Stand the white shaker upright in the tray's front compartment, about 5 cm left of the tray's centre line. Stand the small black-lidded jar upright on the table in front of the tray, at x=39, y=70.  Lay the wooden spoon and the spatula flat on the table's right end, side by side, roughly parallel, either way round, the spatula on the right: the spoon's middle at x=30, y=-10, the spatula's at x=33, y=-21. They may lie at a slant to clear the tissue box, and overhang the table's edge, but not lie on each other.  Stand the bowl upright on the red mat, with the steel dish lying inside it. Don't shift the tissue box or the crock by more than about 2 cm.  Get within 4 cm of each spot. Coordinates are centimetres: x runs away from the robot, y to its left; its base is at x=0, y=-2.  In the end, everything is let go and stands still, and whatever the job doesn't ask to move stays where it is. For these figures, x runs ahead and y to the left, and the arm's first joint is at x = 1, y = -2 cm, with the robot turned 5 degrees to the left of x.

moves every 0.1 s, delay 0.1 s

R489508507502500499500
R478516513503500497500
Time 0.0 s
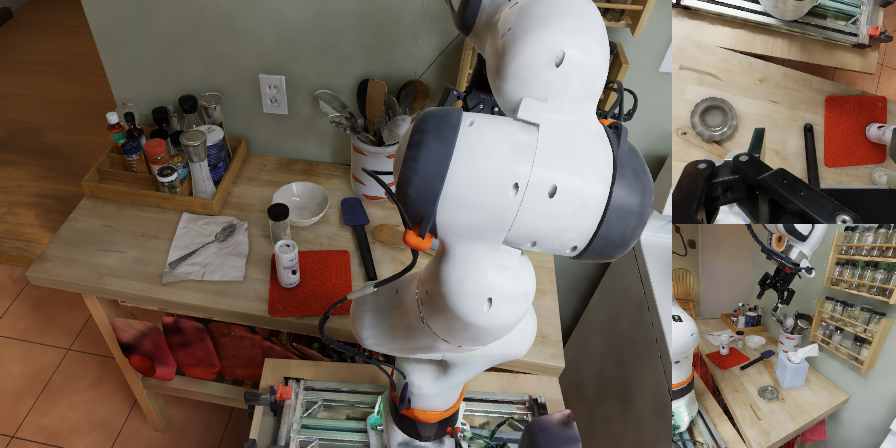C547 R554651428476591467403474499089e537584337

R468523519505500496500
R471519516504500497500
R469520516505501497500
R467520517506502497500
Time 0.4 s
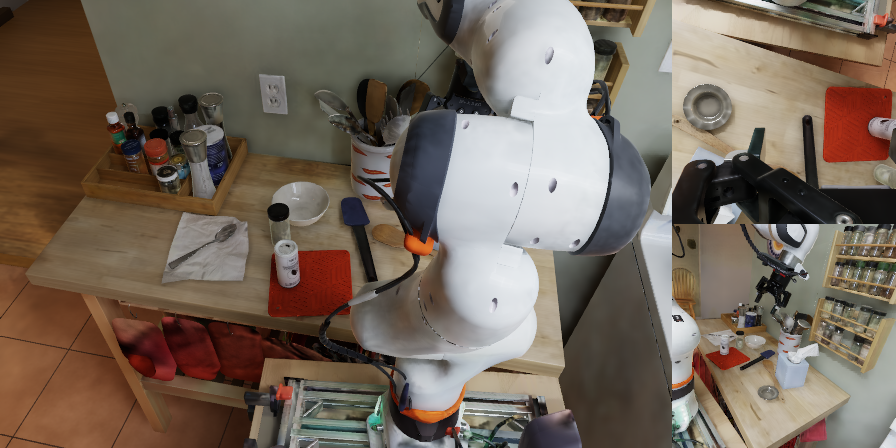C547 R547656432480593469403477496089e536583337

R463522520506503496500
R470517514505503497500
R469517515505503497500
R467518517505504497500
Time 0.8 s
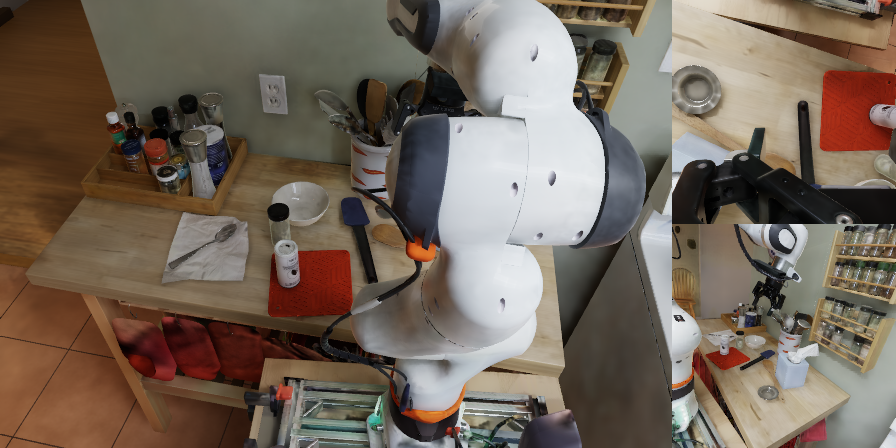C547 R539662437483595473402481496089e536583338

R463521520506504496500
R470516515504504497500
R468517515504504497500
R467518517504504497500
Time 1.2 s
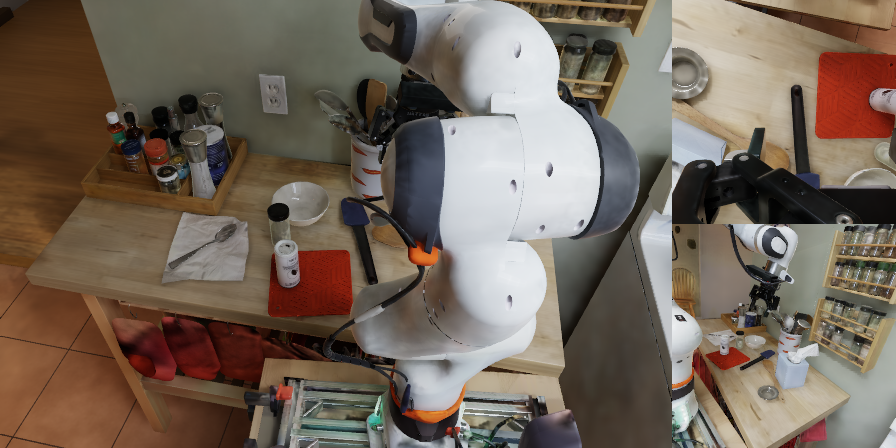C547 R529667442487597477401486497089e535583339

R462521520505505497500
R470516516503504498500
R468518516503504497500
R467519517504504497500
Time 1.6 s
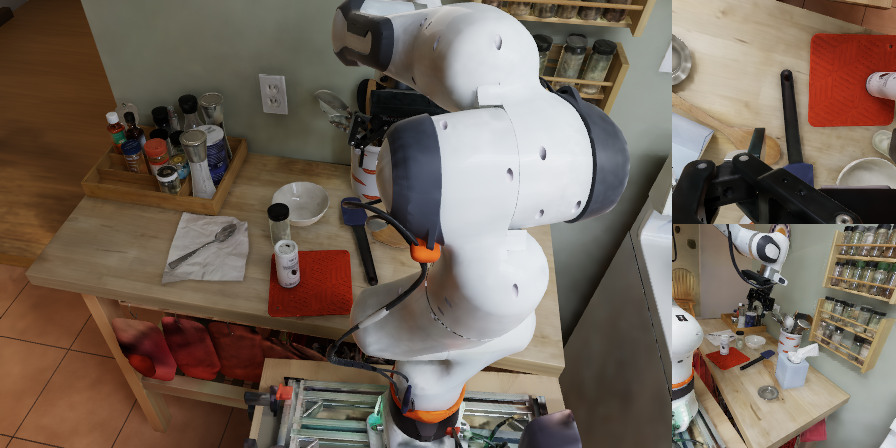C547 R521672446490598481401490499089e534583342

R461522520505504497500
R469517514504503498500
R468518514504503498500
R467520515505504498500
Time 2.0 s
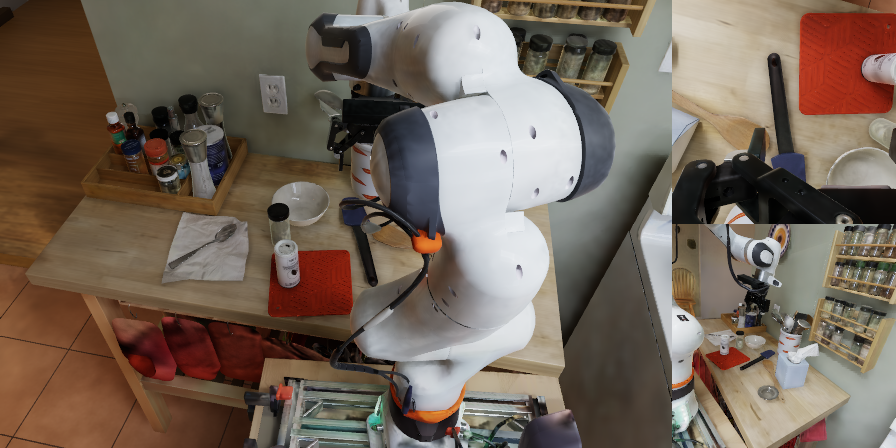C547 R512678451494599485400494500089e532582346

R462523518505504497500
R470518513504504498500
R469520513504503498500
R469521515505503497500
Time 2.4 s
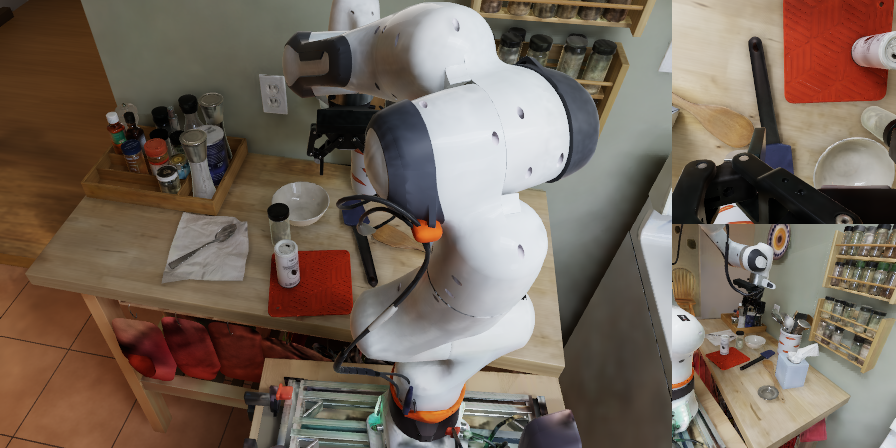C547 R502684455496599489400496502089e531582350

R465524517506503496500
R473519513505502497500
R472521512506502497500
R471522514507502497500
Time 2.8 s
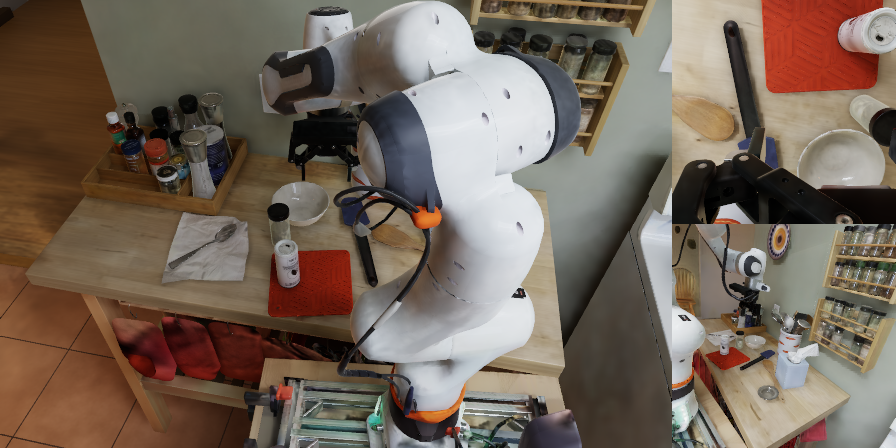C547 R493690458498600493400498504089e529582356

R466525515508502496500
R473520511506501497500
R471522509507501498500
R469522510509500498500
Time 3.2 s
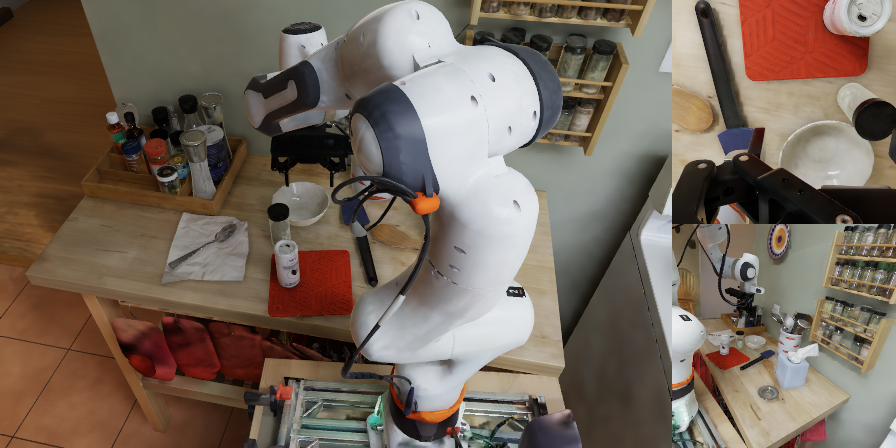C547 R484696461501600499400501504089e527582361

R468523509511500499500
R472520506509500499500
R475518503509500500500
R480515503509499500500
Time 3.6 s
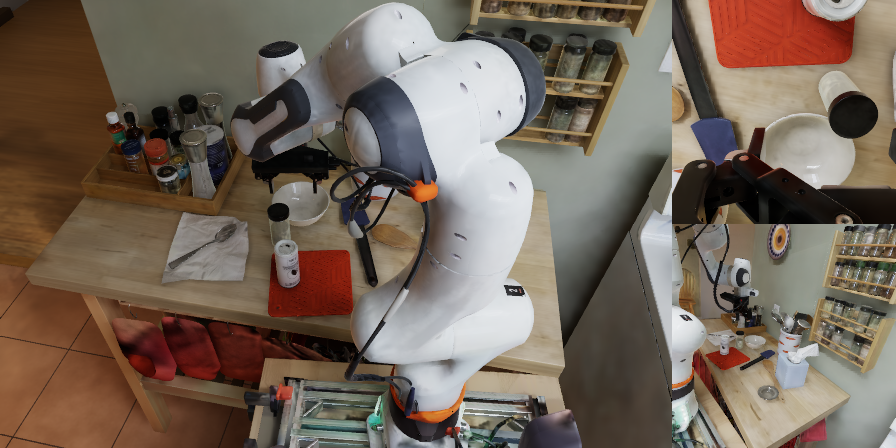C547 R476702464502600508400502504089e525582366

R482513502509499501500
R484511500508499501500
R486509500506500501500
R489507500505500501500
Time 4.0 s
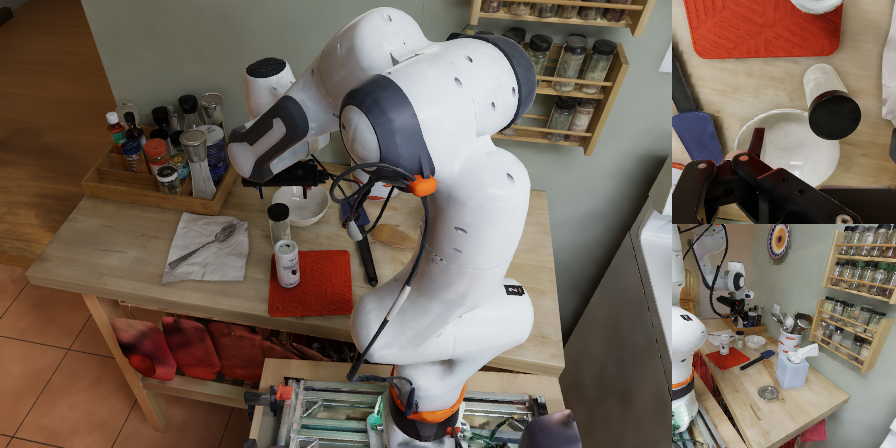C547 R470706464501599515400501502089e524583368

R490506500505500501500
R490506500505500501500
R490506500505500501500
R491506499505500501500
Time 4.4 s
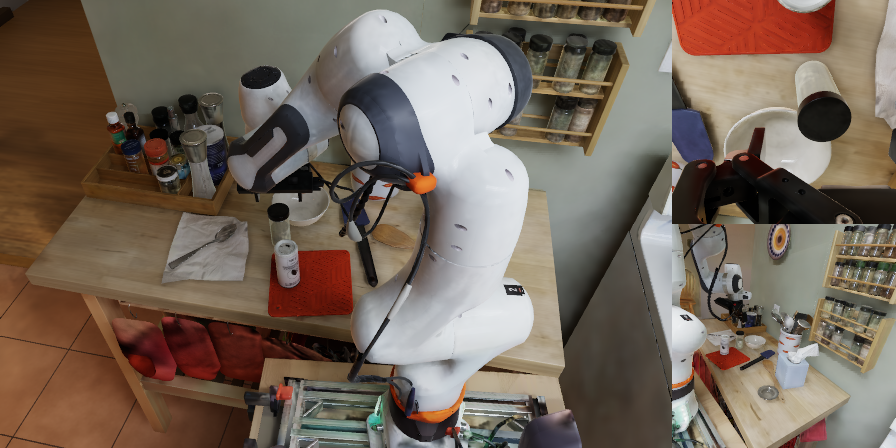C547 R468708464501598519400501502089e524583369

R493504499503500500500
R495502499
R497501500
R497500501
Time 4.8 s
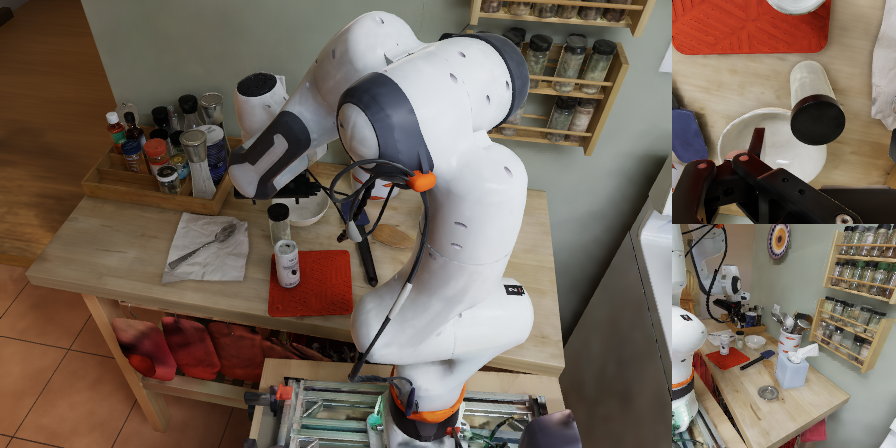C547 R466709464501598521400501501089e524583370

R497500501
R497500501
R497500501
hold
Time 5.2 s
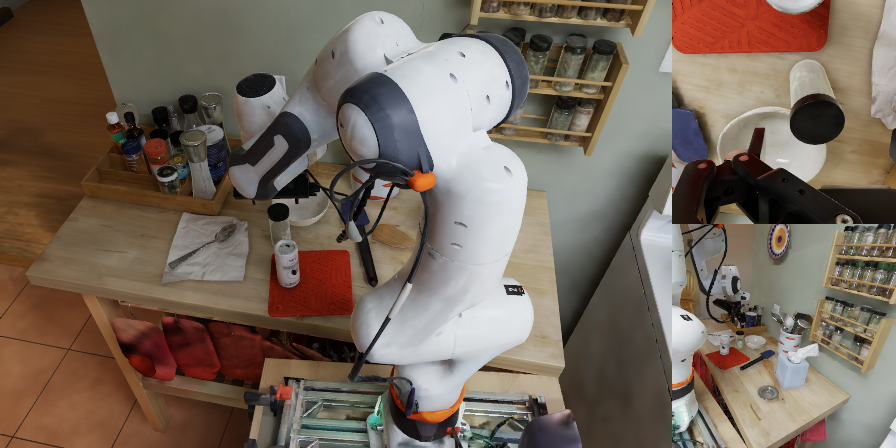C547 R466709464501598522400501501089e523583370

hold
hold
hold
hold
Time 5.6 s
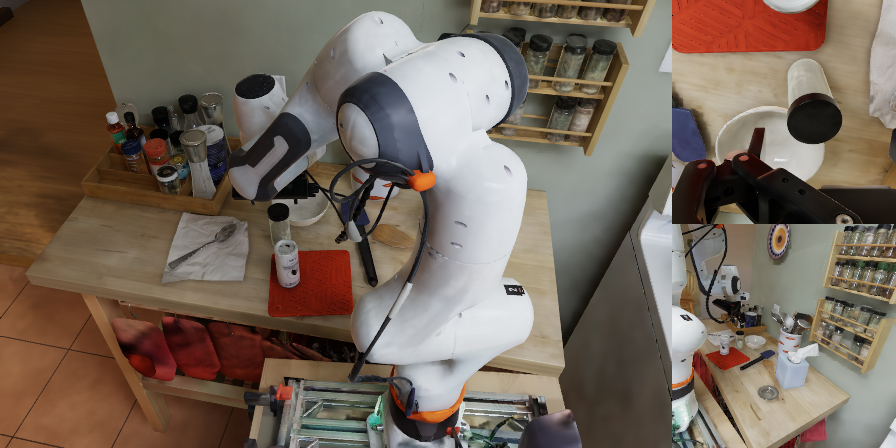C547 R466709464501598522400500502089e523583370

R501514503
R501529506
R502539508
R503536508
R504533509
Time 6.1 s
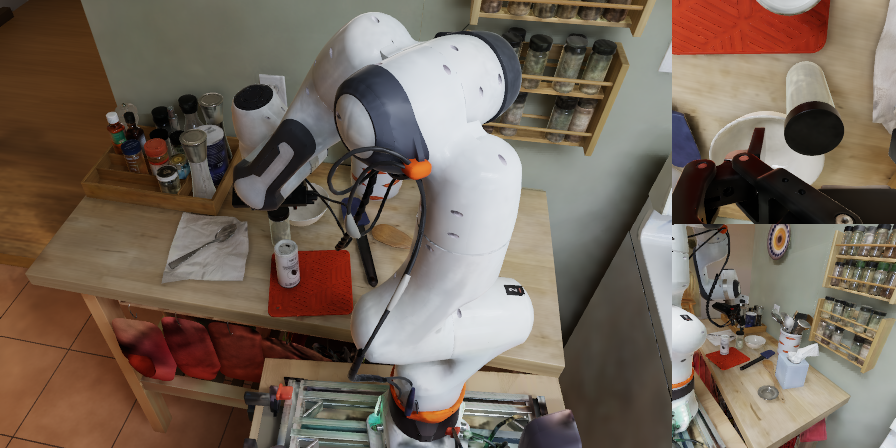C547 R465716465501597523400501501089e523585375

R504527511
R503522512
R502519512
R502516511
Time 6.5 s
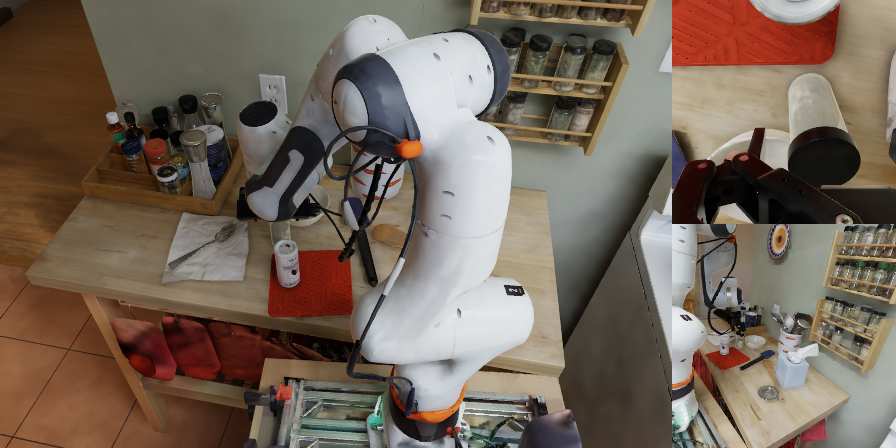C547 R466724466501598522400501501089e522587383

R502513510
R502511509
R501509508
R501509508
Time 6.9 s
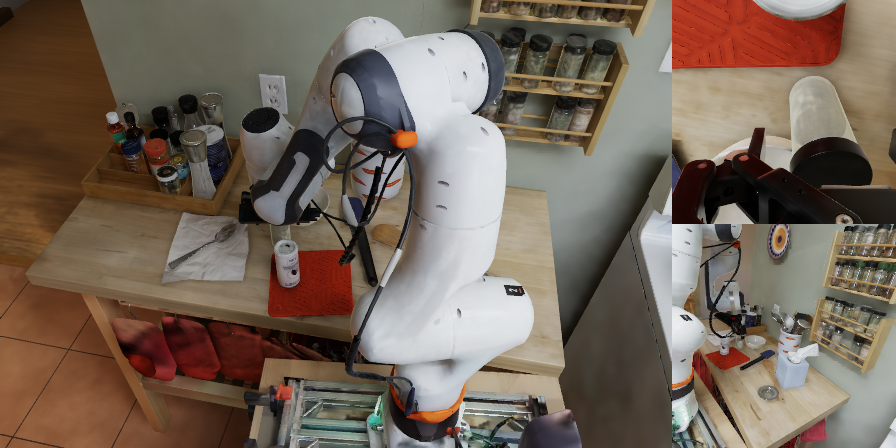C547 R466728467501598522400500501089e522589388

R501509508
R501506507
R502504506
R502501506
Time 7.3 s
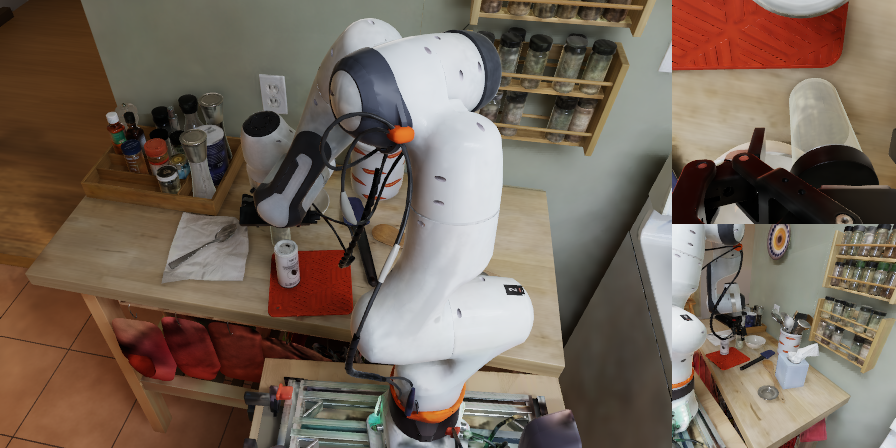C547 R466731468500598522400500501089e522590390

R502500505
R502499505
R502499505
R502499504
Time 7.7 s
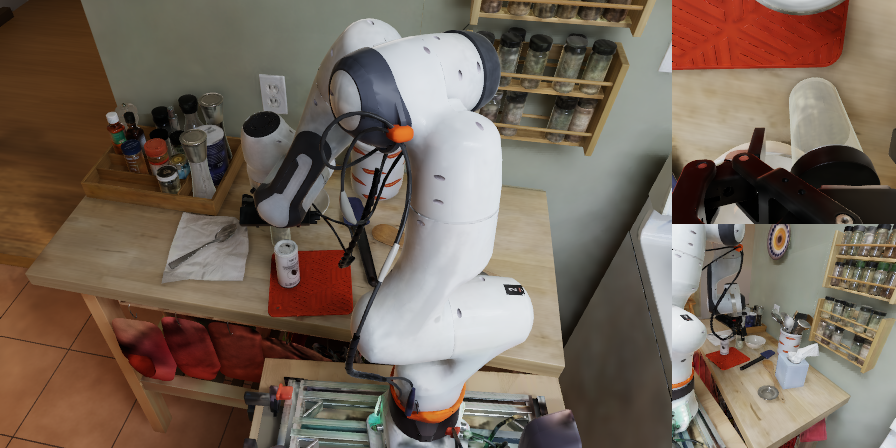C547 R466731468500598522400500501089e522590391

R502500503
hold
hold
hold
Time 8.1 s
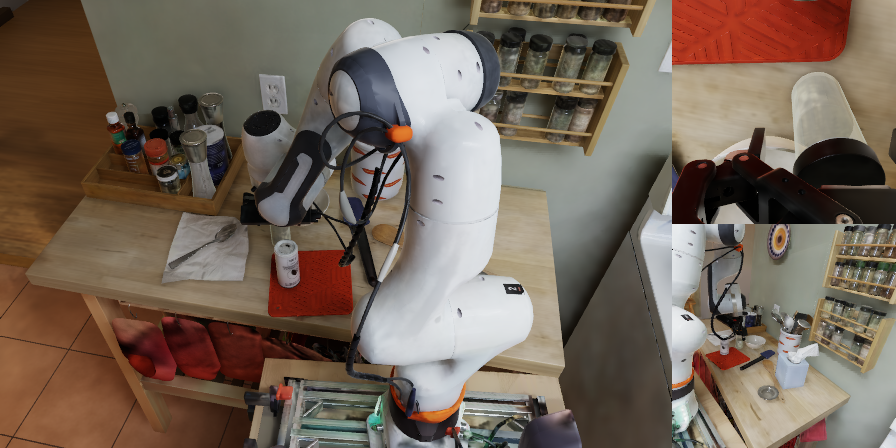C547 R466731469501597522400500502089e522591391

hold
hold
R500500500500500500460
R500500500500500500460
R500500500500500500460
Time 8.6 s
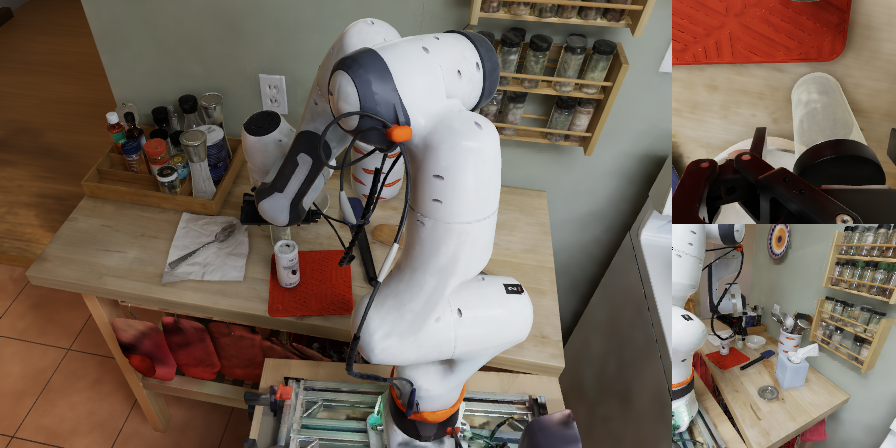C547 R466731469501598522400500502081e522591391

R500500500500500500460
R500500500500500500460
R500500500500500500460
R500500500500500500460
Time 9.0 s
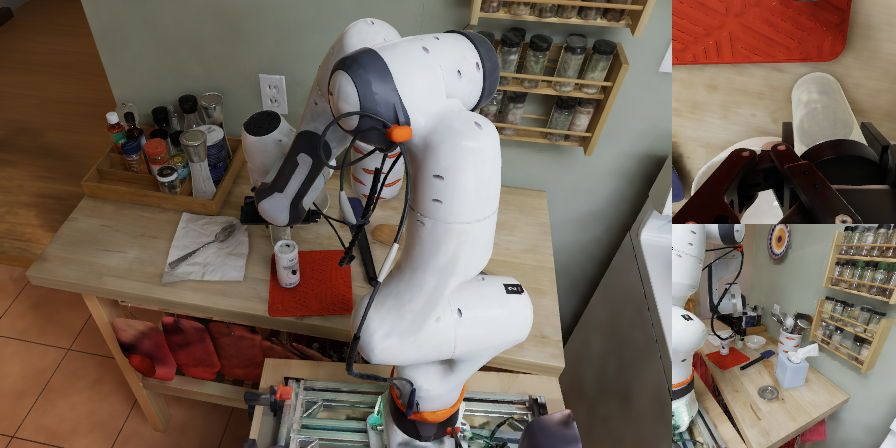C547 R466731469501598522400500502052e522591391

R500500500500500500460
R500500500500500500460
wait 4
R500476494
R500452489
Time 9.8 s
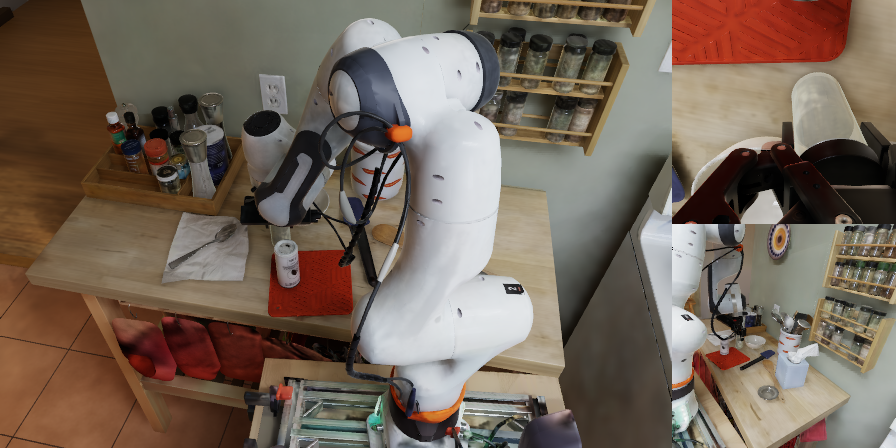C547 R466731469501598522400500502052e522590390

R501453489
R506460489
R510476489
R513489489
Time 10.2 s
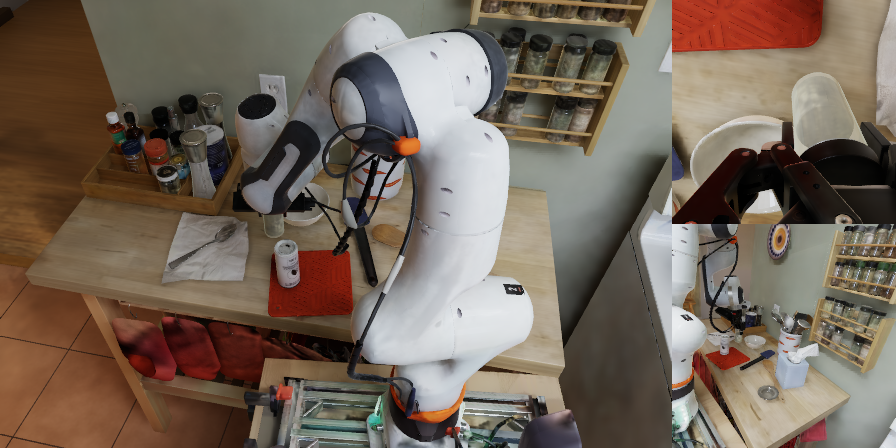C547 R463722469499597523400498502052e522588384

R512496490
R510496492
R508495494
R505494496
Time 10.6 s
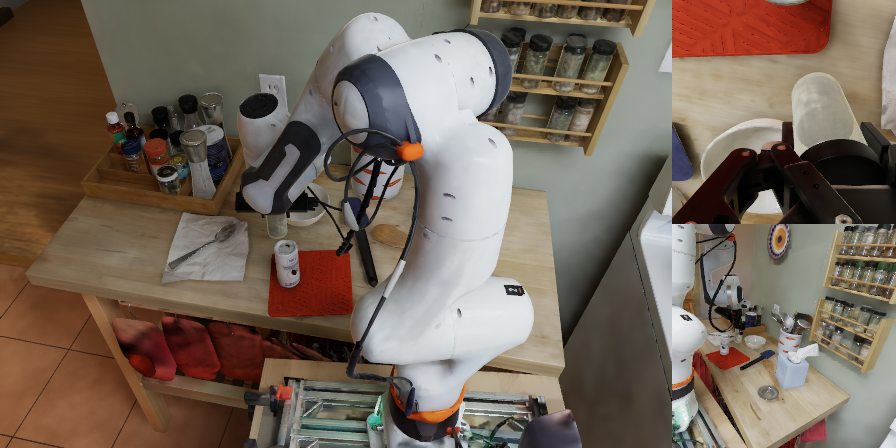C547 R465721467500598522400500502052e523586381

R502495498
R500497499
hold
hold
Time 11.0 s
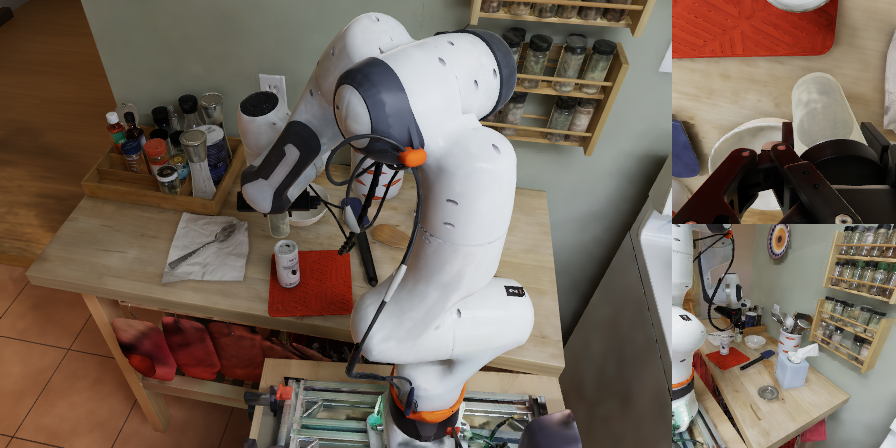C547 R466719466501597522400501502052e523586379

R499502501
R499502501
R499502501
R499502501
R499502501
R499502501
R499502501
R499502501
R499501501
R499501501
R499500502
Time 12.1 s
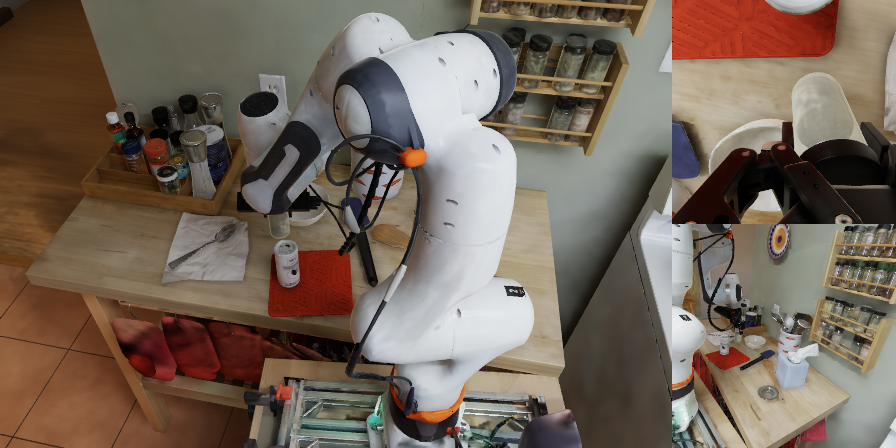C547 R466719466501598522400501502052e523586379

R499500502
R499500502
R499499502
R484497505501497501490
R469495508501495501490
R456493509500493500490
R461496506500493500490
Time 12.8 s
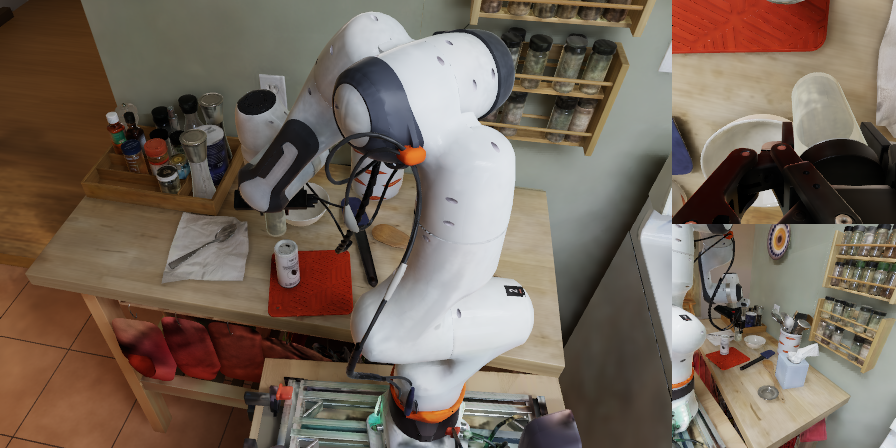C547 R464719467500597523400500501052e523586380

R460496506500493499490
R459497508500494498490
R455496509500493498490
R463497507500495498490
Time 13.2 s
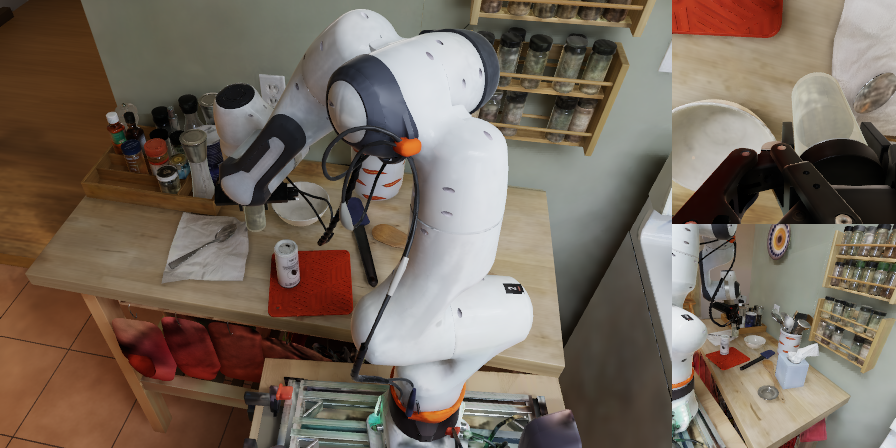C547 R451716470497597523400498493052e520588385

R461497507500497498490
R459497507500497498490
R454496508500498498490
R462498506
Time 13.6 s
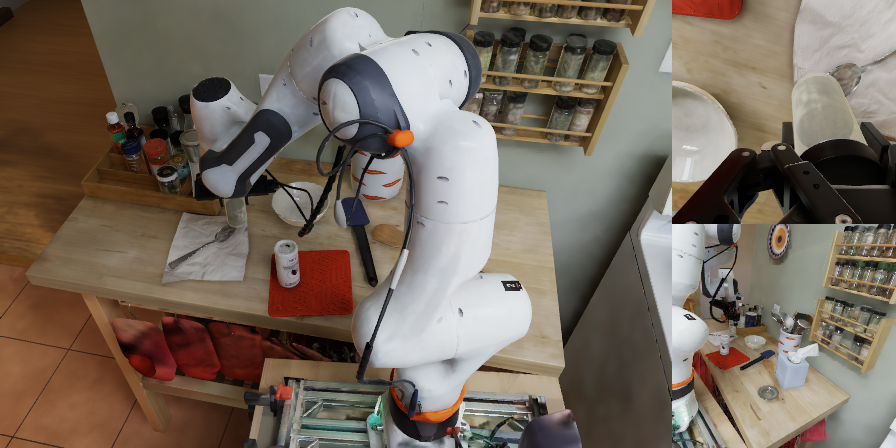C547 R440715472496597522401499488052e517591390

R460498507500499498490
R458499508
R453497509
R462498508
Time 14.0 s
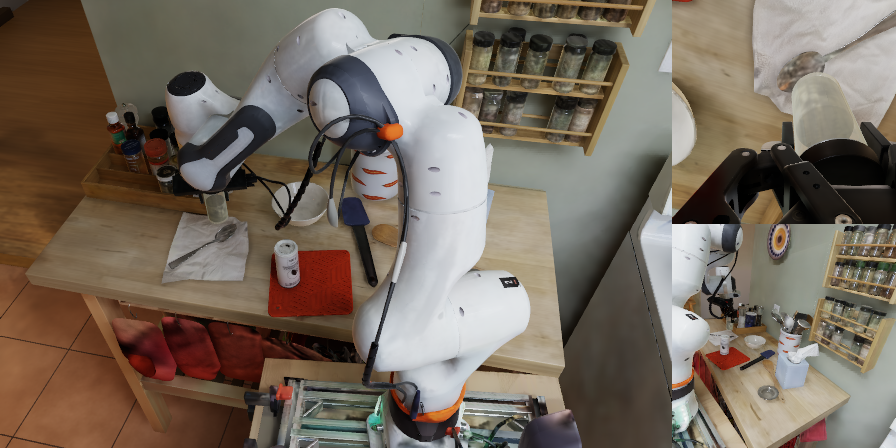C547 R429714474496598521401499486052e513595395

R460499508501500499490
R459500510
R454499511
R463500509
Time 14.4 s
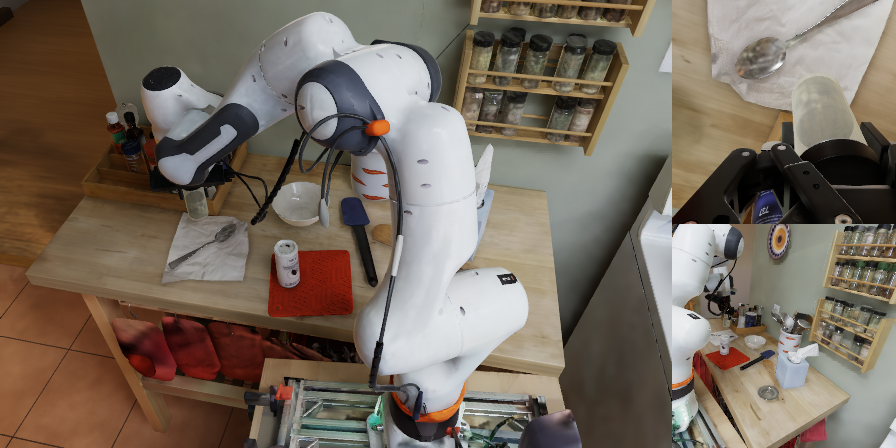C547 R419713475495598521401498485052e509599399

R461501510502501498490
R459503511502502497490
R454504512502502497490
R462504510502502498490
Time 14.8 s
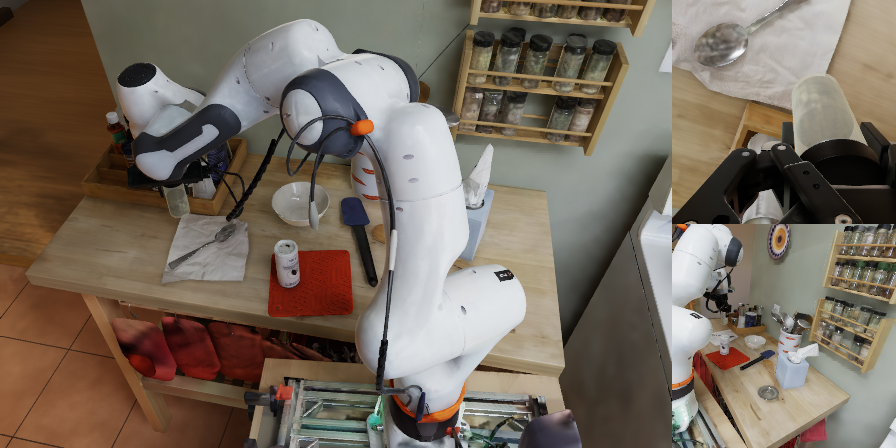C547 R408712477495598521401498484052e504604403

R460506510
R458507511502501498490
R453507512502501498490
R462506510502501498490
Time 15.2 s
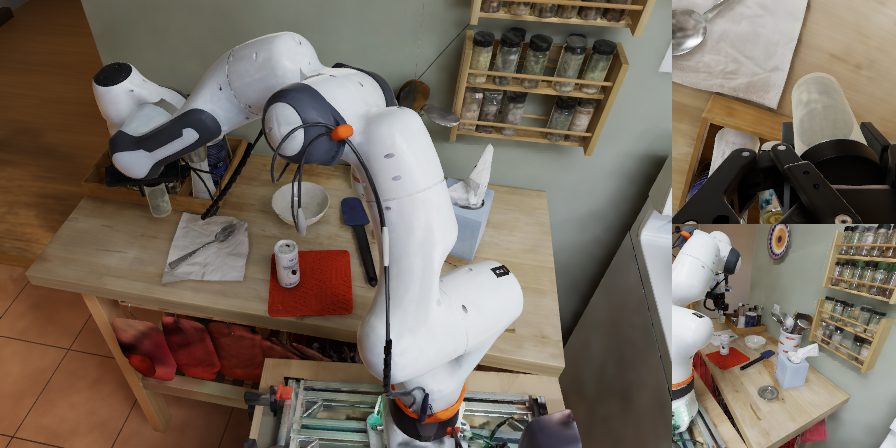C547 R395713479495598520401498484052e496613407

R461512510502501498490
R461518511503501498490
R460521512503501498490
R467518510503500498490
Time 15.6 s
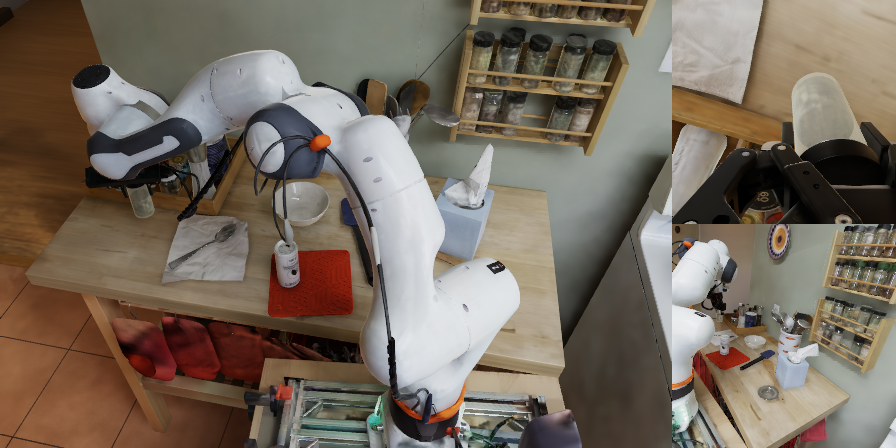C547 R384716481494598520401498484052e488622409

R477522508503500498490
R487522507503500497490
R494521507503500497490
R496519505503500497490
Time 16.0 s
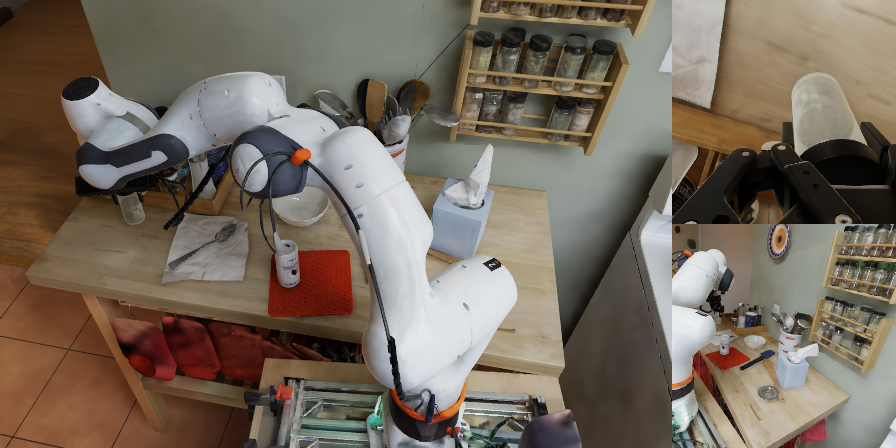C547 R378723482494598520401498484052e482631410

R497515504503500498490
R496512503503500498490
R496510503504500498490
R495509503504500499490
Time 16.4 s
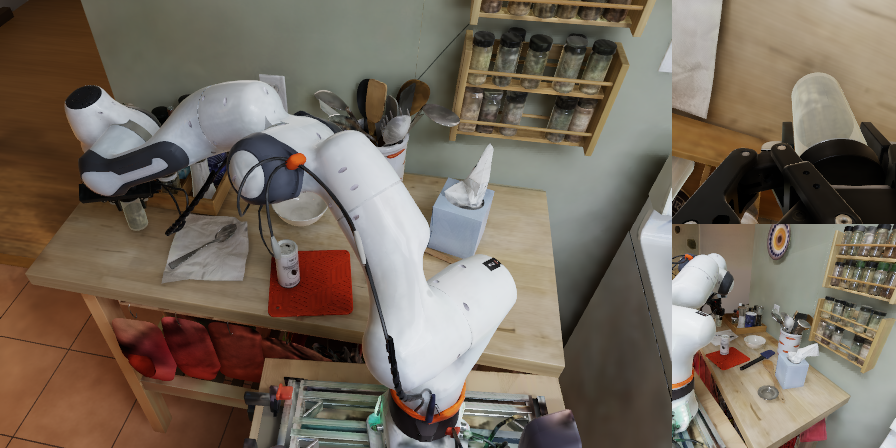C547 R378728482496598519401499484052e481635410

R495509502504499499490
R494509502504499499490
R494506503504500499490
R494504503504500500490
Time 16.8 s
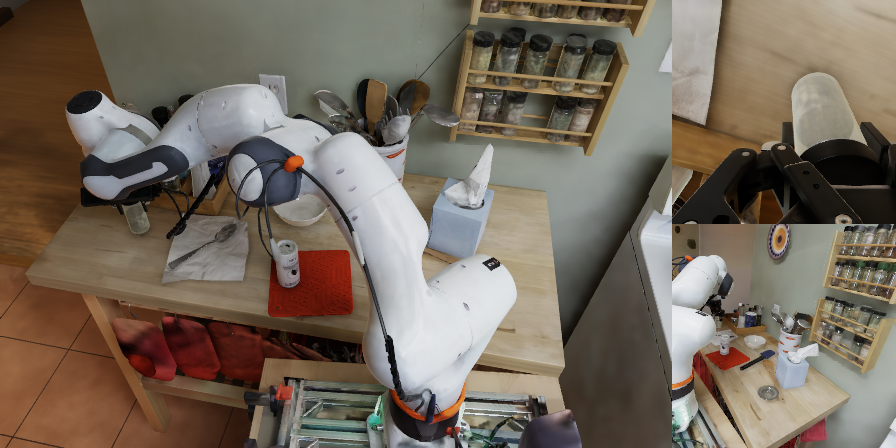C547 R378730482496598519401499484052e480636411

R494502503504500500490
R495501502504500500490
R495501502504500500490
R495501502504500500490
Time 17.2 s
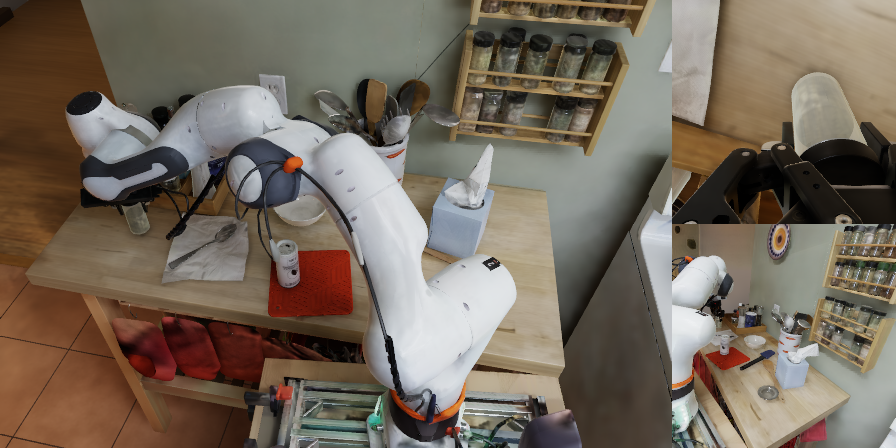C547 R378731483496598519401499484052e480637411

R495501502503500500490
R497501501
R498501501
hold
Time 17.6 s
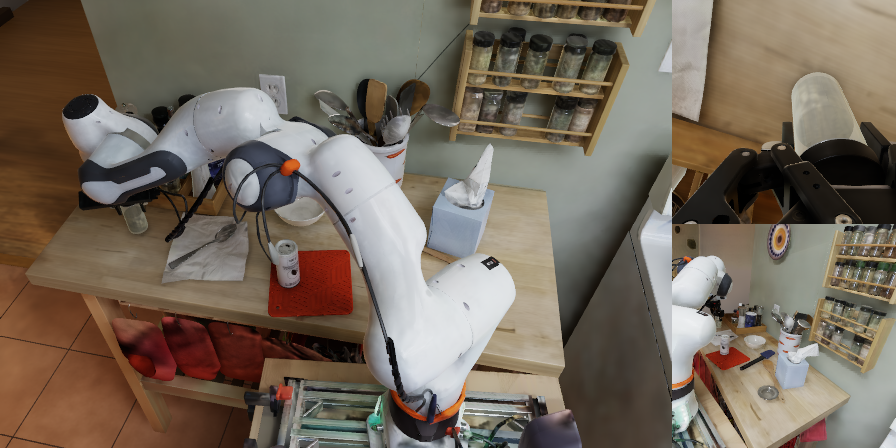C547 R377731483496598522401500484052e479637410

hold
hold
hold
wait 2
R501501500500500500525
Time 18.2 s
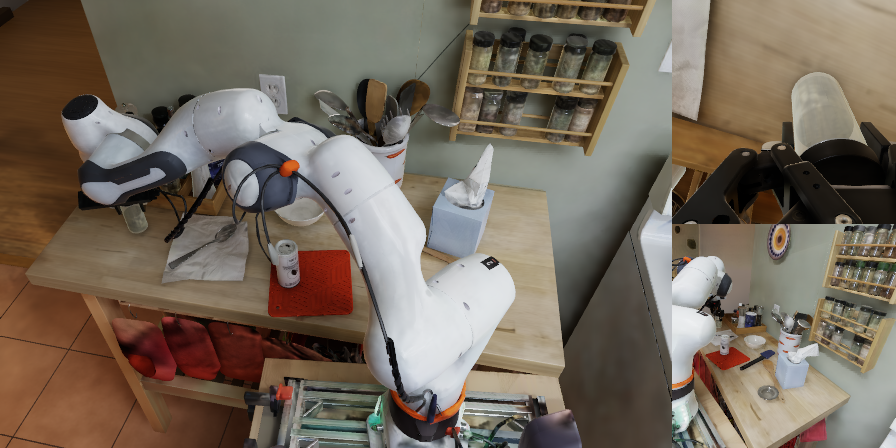C547 R376731483496597522401500484052e479638410

R501501500500500500525
R501501500500500500525
R501501499500500500517
R500500499500500500508
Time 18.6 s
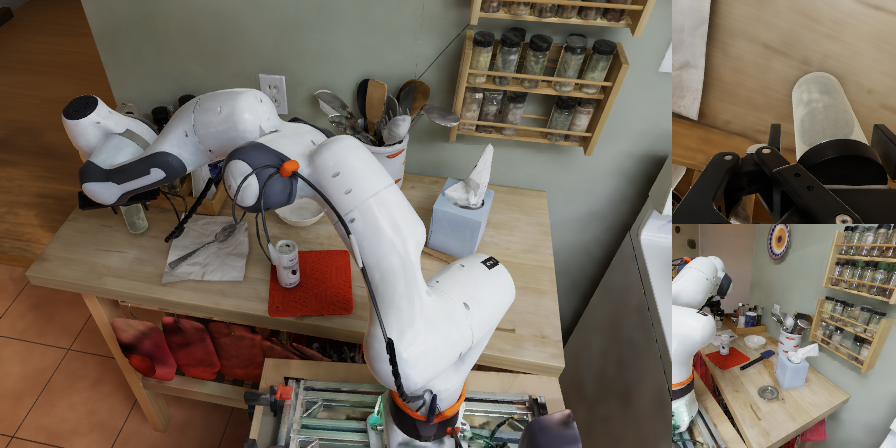C547 R376731483496597522401500484072e479638410

hold
hold
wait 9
R502478494500500500513
R503456489500500500513
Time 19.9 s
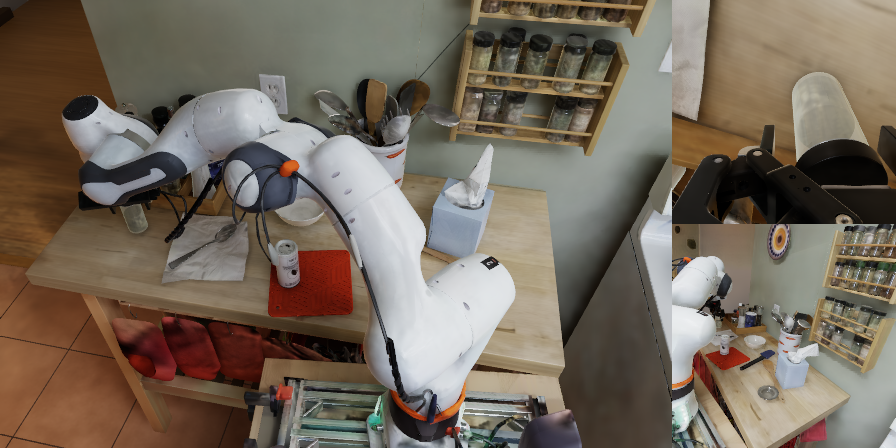C547 R376731483496597522401500484077e479637410

R513440480502504499511
R526433472503509497500
R542447466504515495500
R553463464506518494500
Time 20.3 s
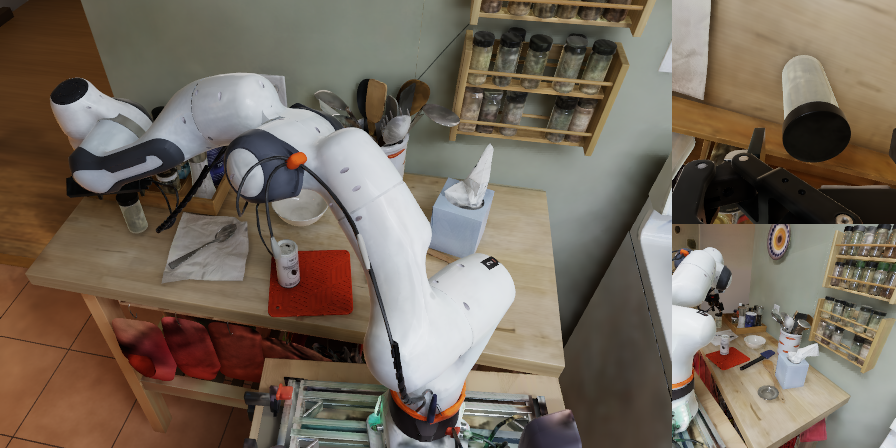C547 R375719482494597525401498487089e481630408

R552480471505516493500
R555488473507516493500
R556489475507518493500
R548489479507515494500
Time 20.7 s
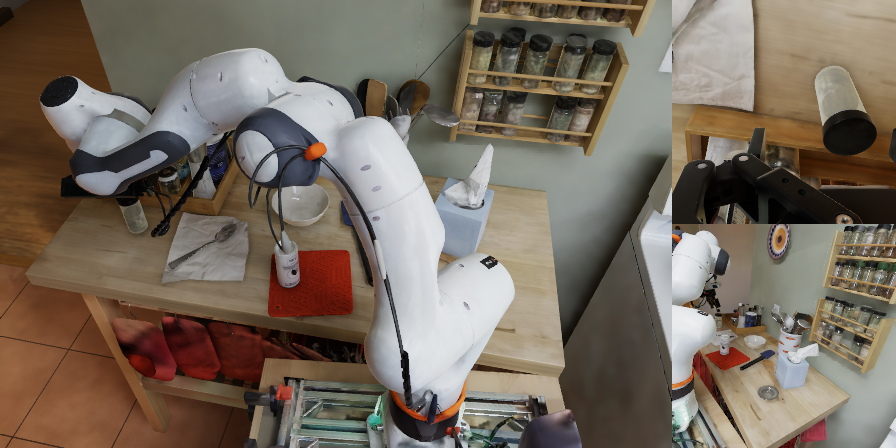C547 R384710473502595530400501503089e486615401

R549488478507515495500
R552487477507515495500
R554488477507515495500
R557488476507515496500
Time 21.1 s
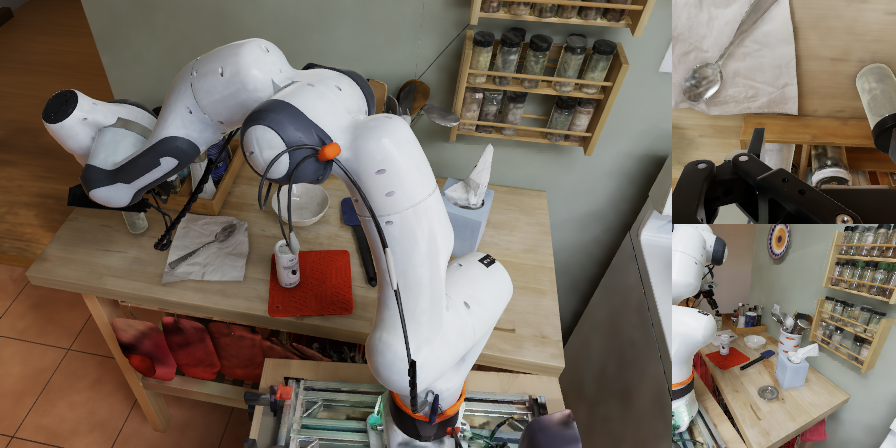C547 R397709467511593536402504521089e491606394

R559489476507515496500
R560489475507514496500
R546490481505510497500
R546491481505510497500
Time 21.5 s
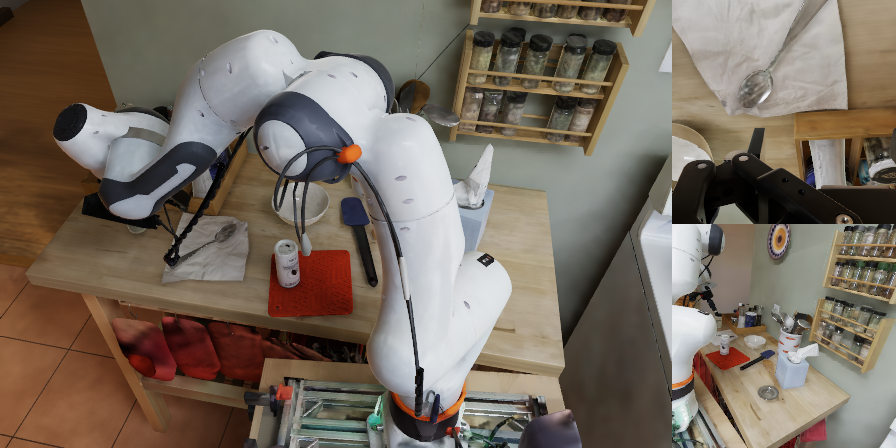C547 R410708461518590540406504535089e496599388

R547491480505511497500
R552492479506512497500
R541492483504509497500
R543491482504509497500
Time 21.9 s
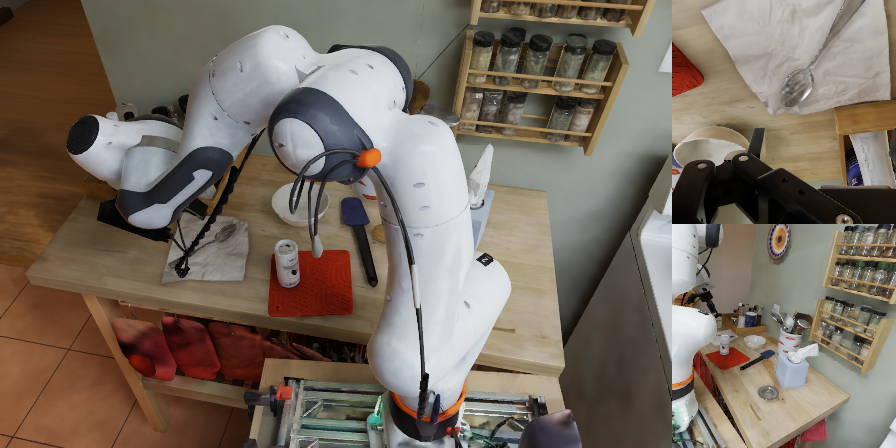C547 R421708456524588541411503545089e501594383

R545490481504510497500
R550491479505512496500
R540491483504509496500
R541491482505509496500
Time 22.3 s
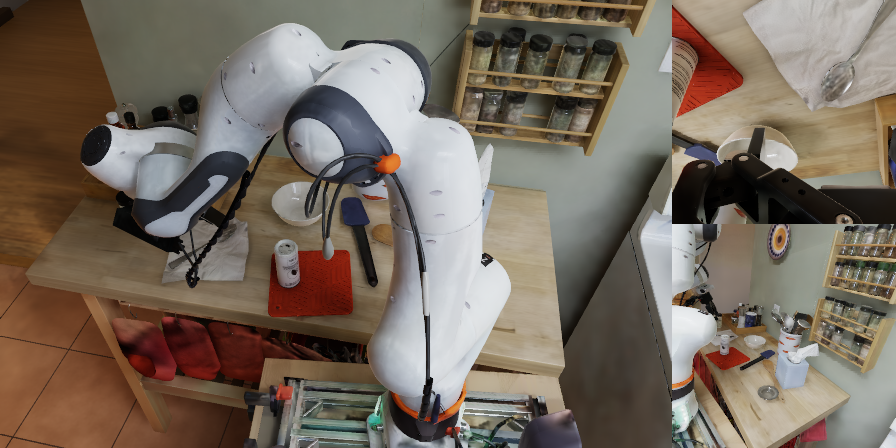C547 R432707451529586541416503554089e506590378

R543491481505510496500
R548491479505511496500
R538491484504508497500
R540490484505508496500
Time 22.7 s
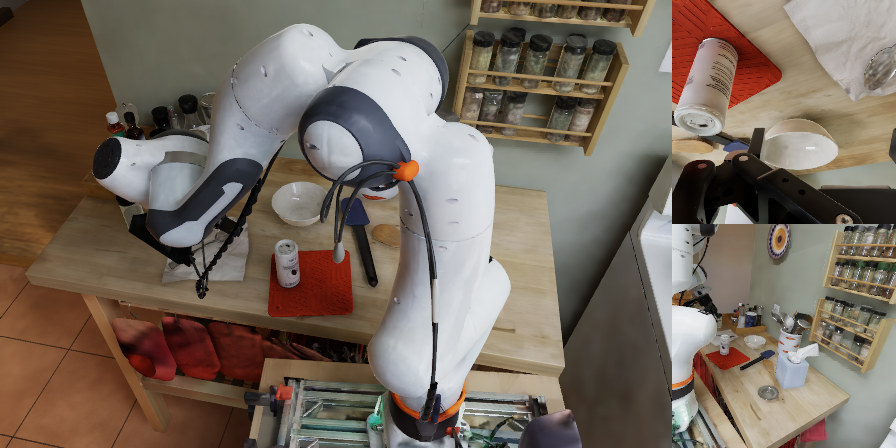C547 R443707446536584541422502563089e510587374

R543489483505509495500
R545490482506510495500
R537490485505508496500
R533490487505506496500
